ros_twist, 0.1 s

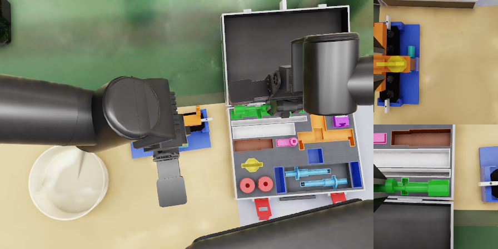R 312 -188 99, -3 2 -100, 99 -12 -3, 10. L 279 71 184, 0 -1 -100, 7 100 -1, 26. Camera 190 50 904, 15 -3 -99, -22 -98 0

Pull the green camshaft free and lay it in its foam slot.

right_twist: {linear: {x: -0.008, y: 0.000, z: -0.022}, angular: {x: -0.09, y: 0.08, z: -0.08}}
right_gripper: {position: 0.000}
left_twist: {linear: {x: 0.000, y: 0.000, z: 0.000}, angular: {x: 0.00, y: 0.00, z: 0.00}}
left_gripper: {position: 0.025}
